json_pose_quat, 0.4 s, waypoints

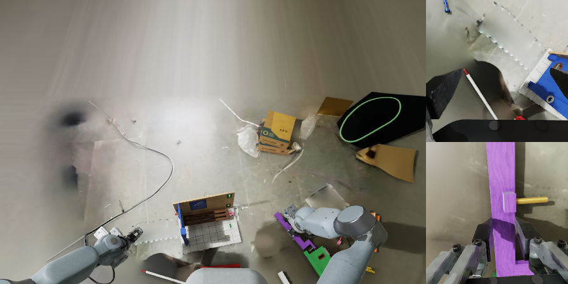R 392 -365 24, 3 -3 -100, 58 -81 4, 27. L 299 378 252, 27 -1 -96, 73 -65 21, 100. Camera 41 14 1564, 50 2 -87, 1 -100 -2
{"right": {"position": [0.392, -0.365, 0.024], "rotation": [0.018, 0.951, 0.308, 0.009], "gripper": 0.027}, "left": {"position": [0.299, 0.378, 0.252], "rotation": [0.062, 0.899, 0.416, 0.123], "gripper": 0.100}}

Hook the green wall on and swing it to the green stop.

{"right": {"position": [0.394, -0.367, 0.015], "rotation": [0.018, 0.951, 0.307, 0.010], "gripper": 0.000}, "left": {"gripper": 0.101}}
